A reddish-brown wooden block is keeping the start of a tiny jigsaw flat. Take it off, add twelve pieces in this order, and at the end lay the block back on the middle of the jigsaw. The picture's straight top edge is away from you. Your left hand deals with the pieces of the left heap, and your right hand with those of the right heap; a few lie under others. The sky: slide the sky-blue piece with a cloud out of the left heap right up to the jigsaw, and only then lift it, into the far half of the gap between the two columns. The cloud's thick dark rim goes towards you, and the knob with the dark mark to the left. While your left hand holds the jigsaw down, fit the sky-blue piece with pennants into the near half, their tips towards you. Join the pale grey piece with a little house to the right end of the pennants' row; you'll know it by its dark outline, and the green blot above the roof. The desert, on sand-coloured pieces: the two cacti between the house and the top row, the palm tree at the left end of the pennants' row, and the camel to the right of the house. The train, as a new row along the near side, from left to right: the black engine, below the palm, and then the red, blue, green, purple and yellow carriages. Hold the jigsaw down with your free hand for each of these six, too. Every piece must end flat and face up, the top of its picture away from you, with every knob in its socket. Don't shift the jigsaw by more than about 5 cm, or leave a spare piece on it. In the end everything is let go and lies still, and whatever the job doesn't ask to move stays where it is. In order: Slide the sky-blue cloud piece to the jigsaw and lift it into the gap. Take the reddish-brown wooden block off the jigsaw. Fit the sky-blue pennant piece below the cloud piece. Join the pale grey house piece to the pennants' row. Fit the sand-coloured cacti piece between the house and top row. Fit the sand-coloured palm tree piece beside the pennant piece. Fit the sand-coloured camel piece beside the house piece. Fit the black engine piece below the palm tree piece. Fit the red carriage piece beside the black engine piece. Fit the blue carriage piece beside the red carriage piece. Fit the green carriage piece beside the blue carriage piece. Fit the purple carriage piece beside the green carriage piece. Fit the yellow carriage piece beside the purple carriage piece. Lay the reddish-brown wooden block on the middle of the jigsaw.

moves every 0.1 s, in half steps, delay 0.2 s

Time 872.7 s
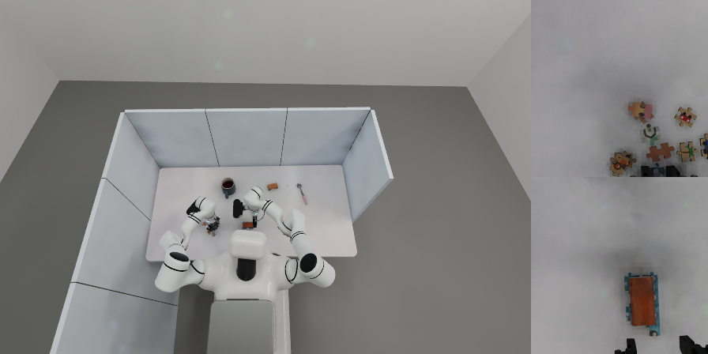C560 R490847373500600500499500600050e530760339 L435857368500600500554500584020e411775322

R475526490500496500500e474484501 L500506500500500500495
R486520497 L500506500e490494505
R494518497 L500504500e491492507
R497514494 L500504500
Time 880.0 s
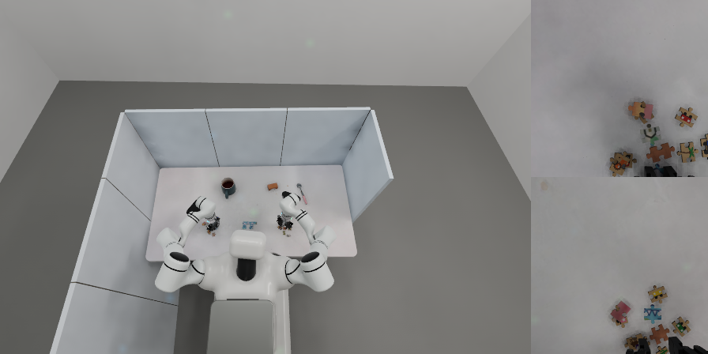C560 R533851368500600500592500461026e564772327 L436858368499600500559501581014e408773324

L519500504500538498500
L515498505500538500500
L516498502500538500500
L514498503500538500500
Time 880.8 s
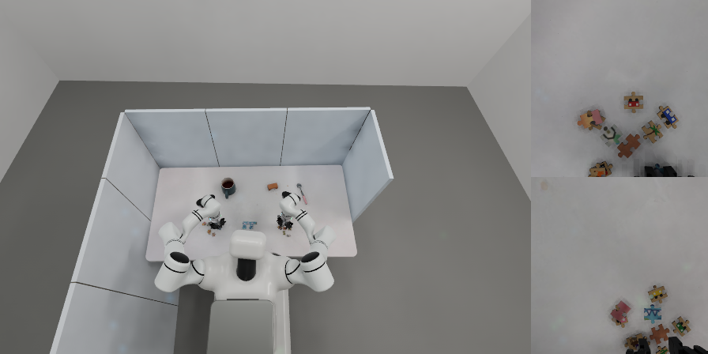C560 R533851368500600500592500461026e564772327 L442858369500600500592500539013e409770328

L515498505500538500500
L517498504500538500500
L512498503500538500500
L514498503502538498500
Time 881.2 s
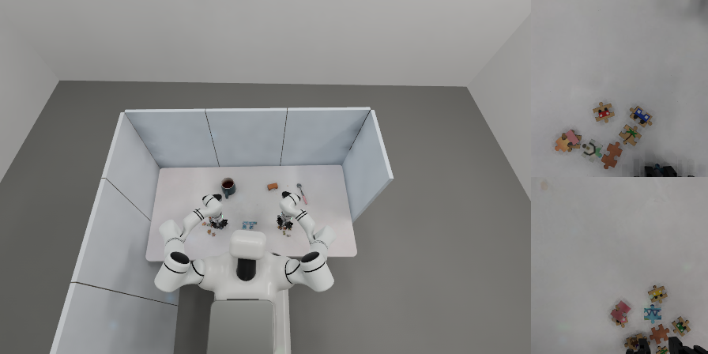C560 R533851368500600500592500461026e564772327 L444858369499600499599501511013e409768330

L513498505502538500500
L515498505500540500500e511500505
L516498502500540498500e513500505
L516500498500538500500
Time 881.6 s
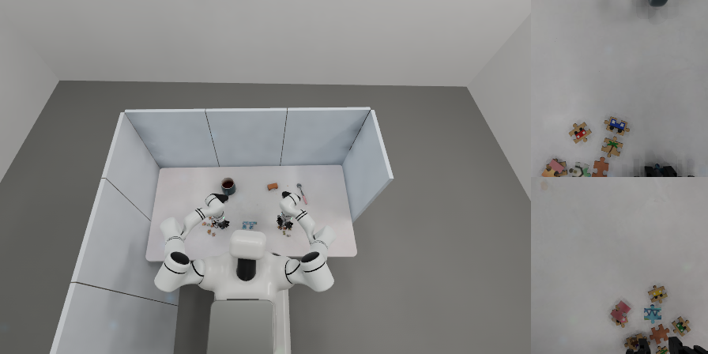C560 R533851368500600500592500461026e564772327 L446857370500600500598500481013e410767332

L516500500500538500500
L518498502500538498500
L518498500500538498500
L514498503500538500500
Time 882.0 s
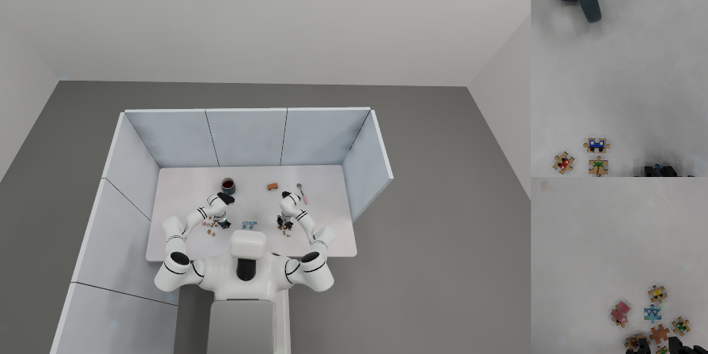C560 R533851368500600500592500461026e564772327 L449858370500600500588500453013e412766333

L512498503500538500500
L514498503500538500500
L514500503500538500500
L514500503502538500500
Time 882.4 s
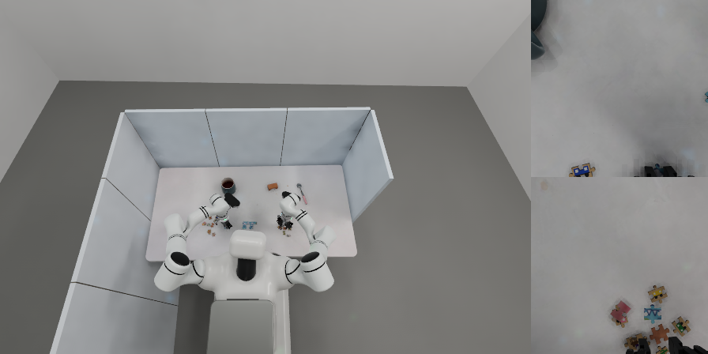C560 R533851368500600500592500461026e564772327 L452858370500600499571500430013e413765335

L516498500500538498500
L518498498500540498500
L514498501500538500500
L514498501500538500500
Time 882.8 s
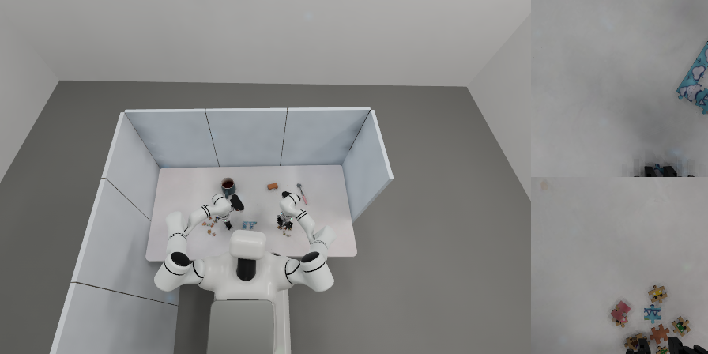C560 R533851368500600500592500461026e564772327 L454858370500600500544500410013e415763337

L514500501500538500500e510502501
L516500498500540498500e510502501
L516500496500538498500
L516500498500538500500
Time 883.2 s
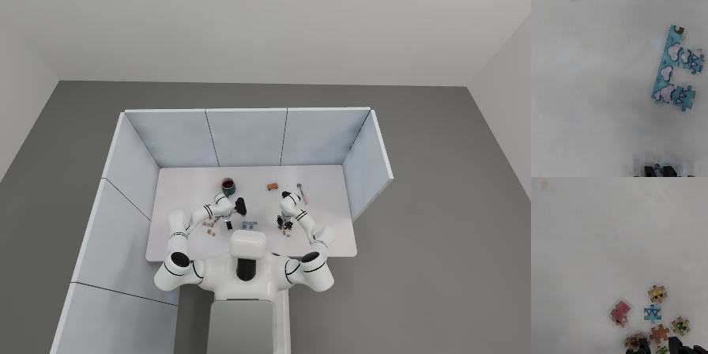C560 R533851368500600500592500461026e564772327 L456858370500600500519500402013e417762338

L514498501500538500500
L516498498500538498500
L516500498500540500500
L514500501500538500500
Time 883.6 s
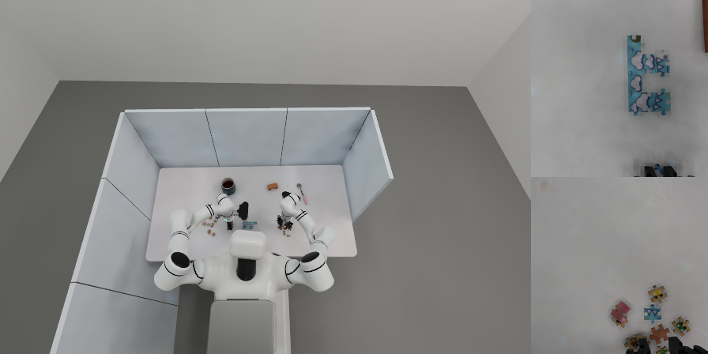C560 R533851368500600500592500461026e564772327 L459858370499600500487500401013e418761339

L518498498500538498500
L516498498500538500500
L514500499500540500500
L516500498500540498500
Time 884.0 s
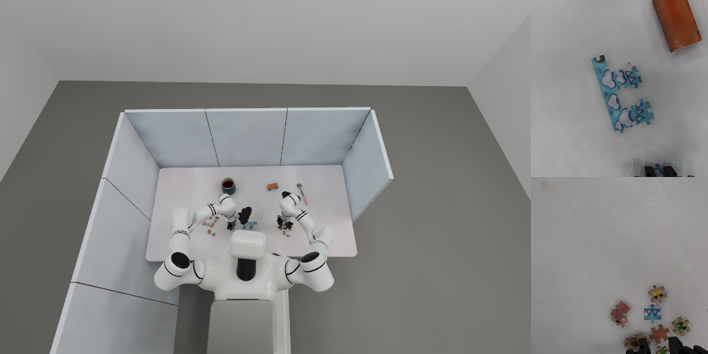C560 R533851368500600500592500461026e564772327 L461857370499600500462500407013e420760340

L514500499500538498500
L514498499500538500500
L514500499500538500500
L516500498500538500500
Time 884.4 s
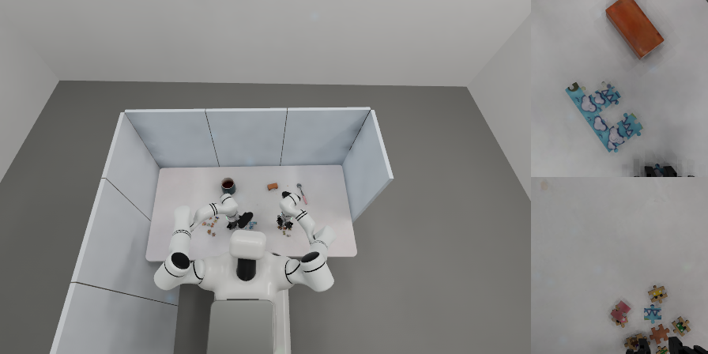C560 R533851368500600500592500461026e564772327 L463857370499600500437500423013e422759341

L514500499500538500500
L518498498498540498500
L516500498498540498500
L518500498500524500500
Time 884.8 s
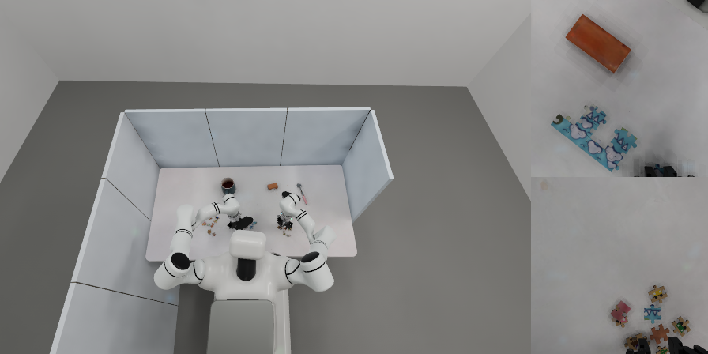C560 R533851368500600500592500461026e564772327 L465857370499600500417499445013e424758342

L518500496500508500500
L518500498
L514500499500504500500
L514498499
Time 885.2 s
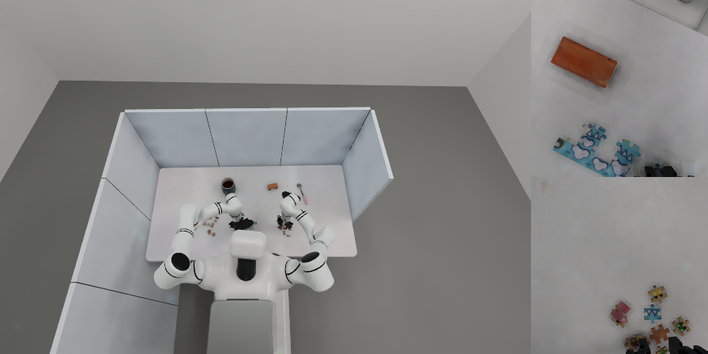C560 R533851368500600500592500461026e564772327 L468858370499600500411499454013e427757343

L512500497
L508500497
L506500497
L506498499
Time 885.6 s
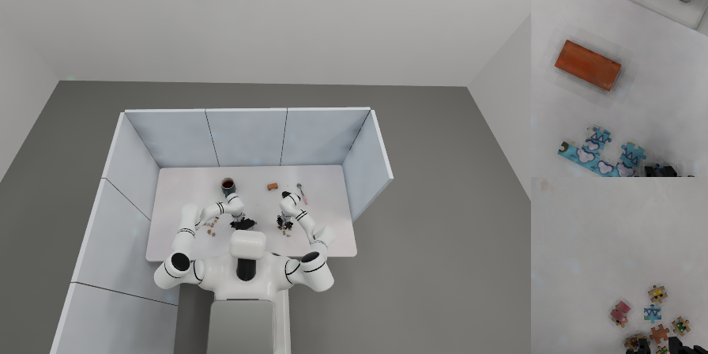C560 R533851368500600500592500461026e564772327 L469858370499600500411499455013e428757343

L506500499
L504500498
hold
hold
hold
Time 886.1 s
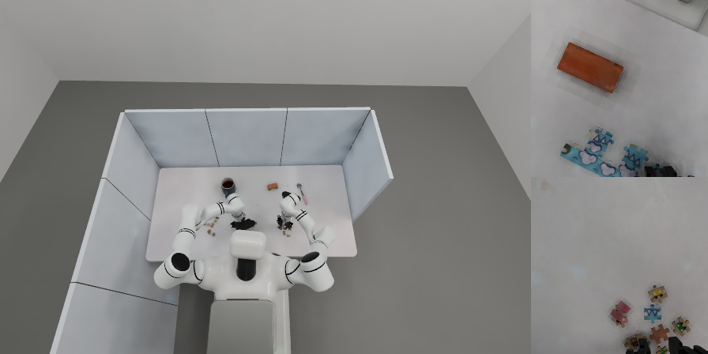C560 R533851368500600500592500461026e564772327 L470857370499600500410499456013e429757343

hold
R503504506 L498490500
R507506511 L498478500
R508508519 L502470504500518500500
R511512525502502500500 L505466506500534500500
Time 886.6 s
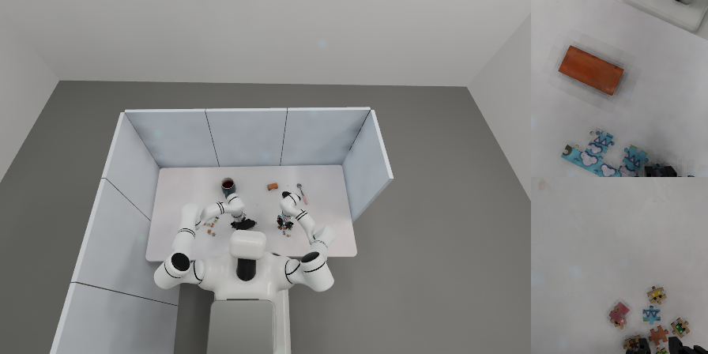C560 R534852369500600499592500461026e564771327 L470856370499600499410499456013e428756344

R508512521 L517472504500560500500
R506510516 L525480506502584500500
R503508510 L532490503502592500500
R501508506 L540498502500592500500
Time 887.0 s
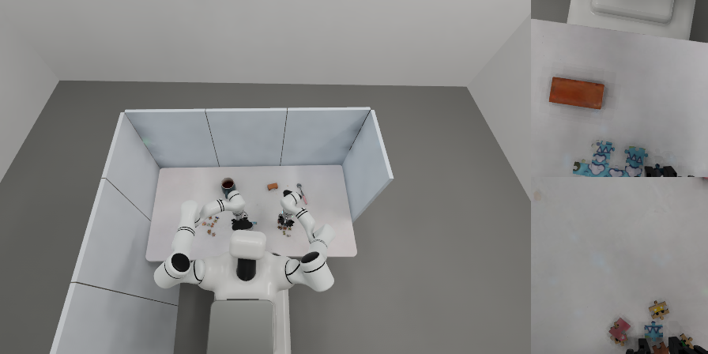C560 R535854372500600500592500460026e563771328 L473850371499600500400499499013e430753345

R498506502 L542500502500590500500
R498504502 L544500500500592500500
L542502500500592500500
L542502500500590500500
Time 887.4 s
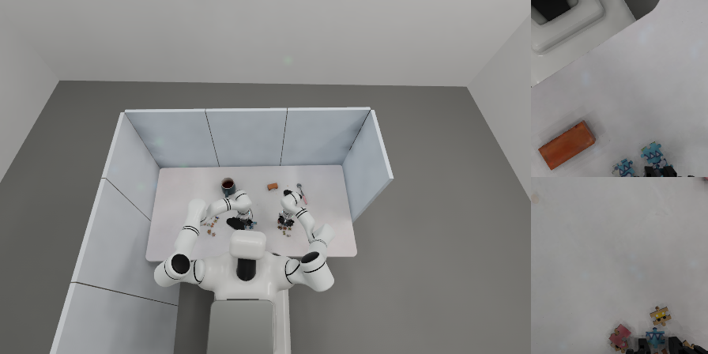C560 R535856373500600500591500460026e563771328 L480850371500600500424500565013e438750346

L538502498500590500500
L534502499500588500500
L522502498500560500500
Re507492505 L514500499500534500500
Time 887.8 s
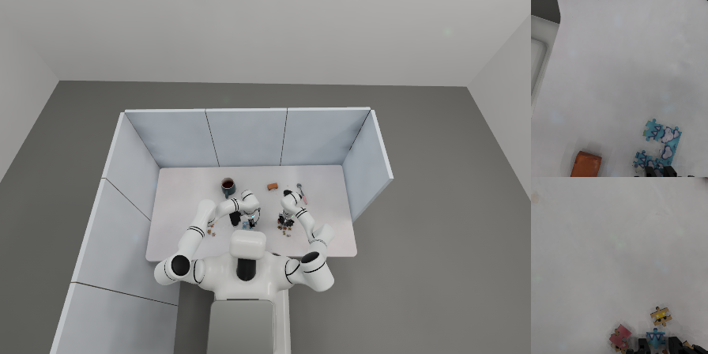C560 R535856373500600500592500460026e563771329 L488850372500600500484500599013e446749345

Re507492505 L506500499500516500500
R504500504
R502500500
hold
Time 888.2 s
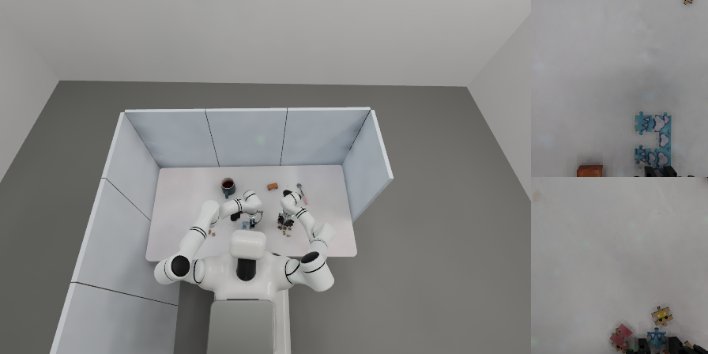C560 R535856373500600500592500460026e564770329 L489850371500600500498500600013e448749344

hold
hold
hold
hold
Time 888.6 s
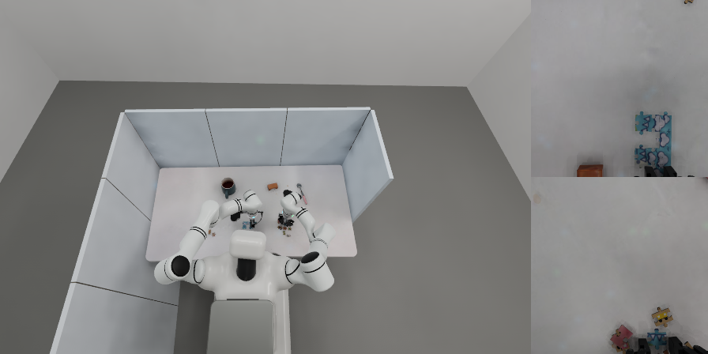C560 R535856373500600500592500460026e564770329 L489850371500600500498500600013e448749344

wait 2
R500502502
R500504500
R500504500
R498504500
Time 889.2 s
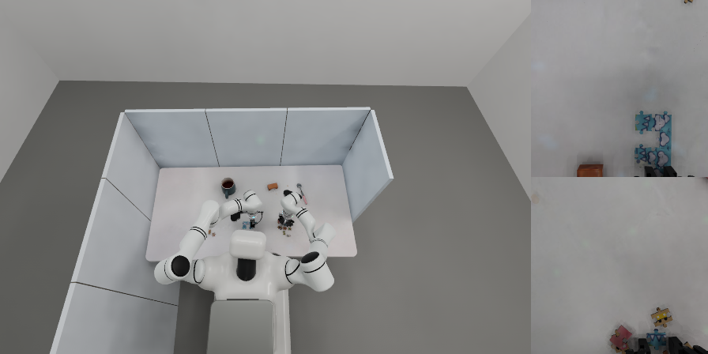C560 R535856373500600500592500460026e564770329 L489850371500600500498500600013e448749344

R498506500
R498506500
R498504500
R498504500
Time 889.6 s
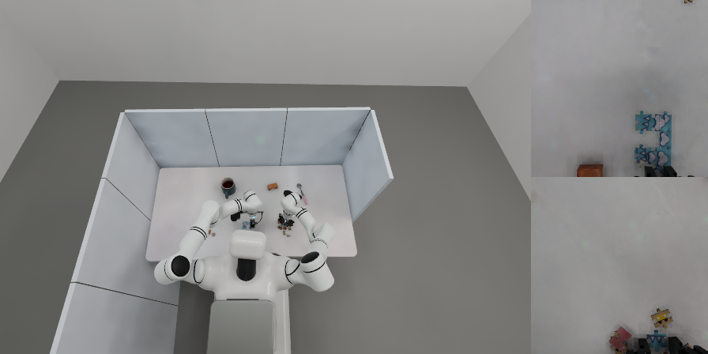C560 R535857373500600500591500460026e564770329 L489850371500600500498500600013e448749344

R498504500
R500500500
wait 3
L490504501
R498500500 L480508500
R498502500 L462514506504502504500
R498504500 L457518508506502503500
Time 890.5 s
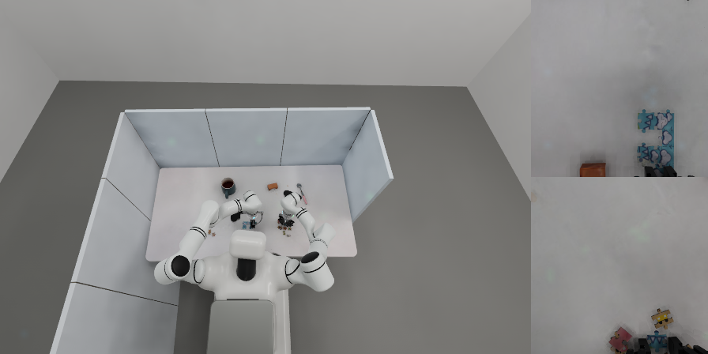C560 R535857373500600500592500460025e564770329 L488851370500600500499500600014e446750344

R498506500500500500495 L464518506
R498506500500500500495 L473516507
R496506500 L484512506
R496504500 L490510505
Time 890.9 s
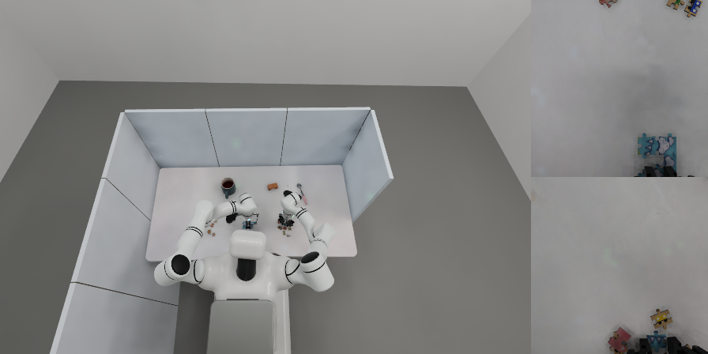C560 R536857373500600500592500460021e564770329 L482855371499600502500498600014e441751345

R496504500 L492510505
R496502500 L494508501
R496502500 L496506500e504492504
R496502500 L494504501e504490504
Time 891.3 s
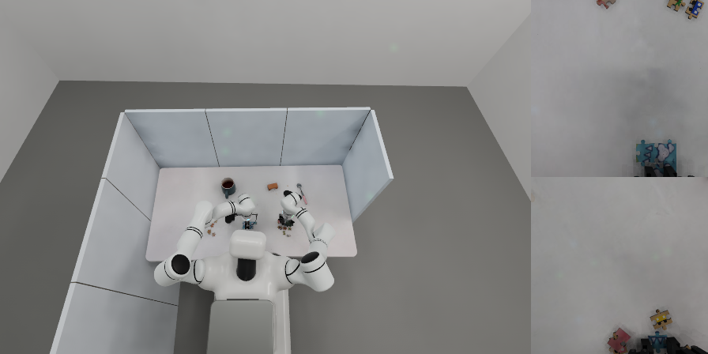C560 R536857373500600500592500460020e564770329 L482856371499600502500498600014e441752345

R496502500 L499498506
R496502500 L495500507
R496502500 L496500504
R496502500
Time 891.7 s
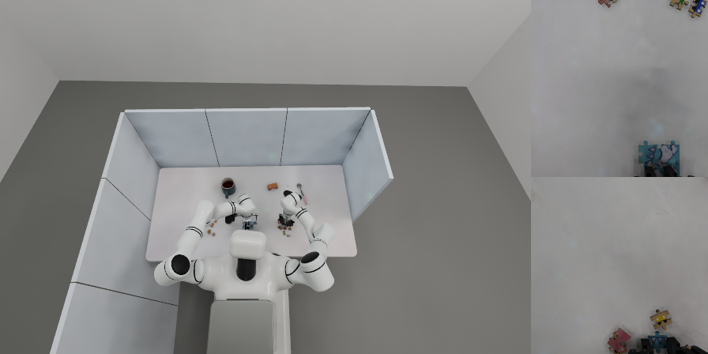C560 R536857373500600500592500460020e564770329 L482857371499600503500497600014e442751345

R496502500
R496502500
R496502500
R496502500
R496502500
R496502500
R496502500
R496502500
R496502500
R496502500
R496502500500500502494 L498500502
R496502500500500502494
R496502500500502500495
R496502500500502500495
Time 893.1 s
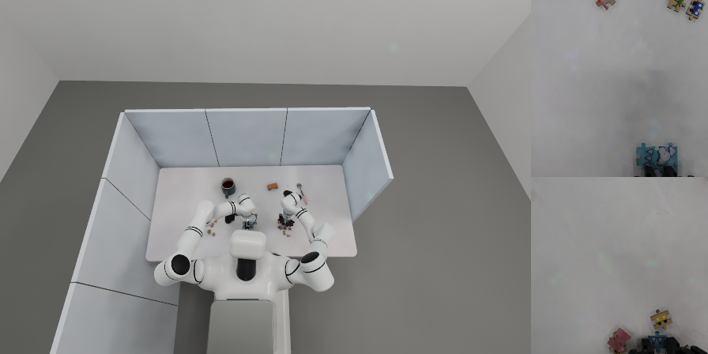C560 R536857373500600500592500460019e564770329 L481857372499600503500497600014e442751345

R496502500500500502495
R496502500500500502506
R496502500
R496502500
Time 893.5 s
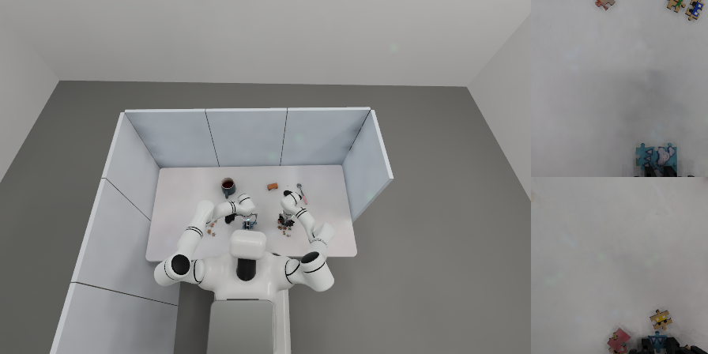C560 R536857373500600500592500460019e564770329 L481857372499600503500497600014e442751345

R496502500
R496502500
R496502500
R496502500
R496502500
R496502500
R496502500 L498500500500502500514
R496502500
R496502500 L500500500500500500496
R496502500 L502500498500500500490
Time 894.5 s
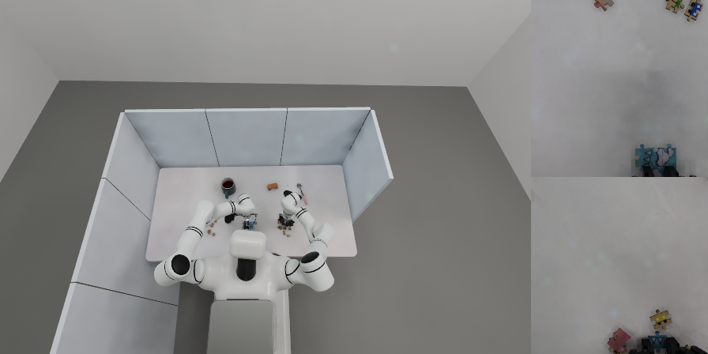C560 R536857373500600500592500460019e564770329 L481857372499600503500497600023e441751345

R496502500 L502500498500500500494
R496502500
R496502500
R496502500
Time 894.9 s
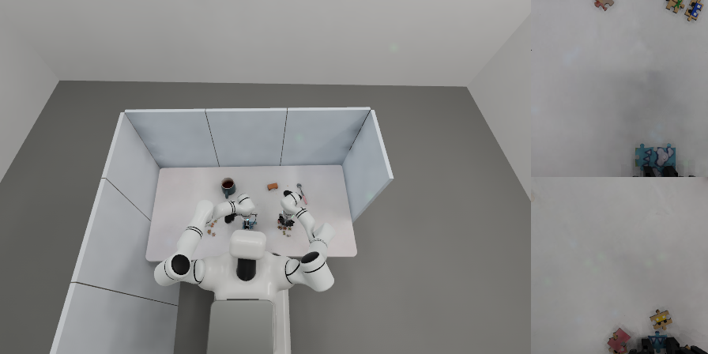C560 R536857373500600500592500460019e564770329 L481857372499600503500497600015e441751345

R496502500 L500498500
R496502500 L500494500
R496502500 L504496500498500500494
R496502500 L508498503496500498494
R496502500 L508504499
R496502500 L504506498
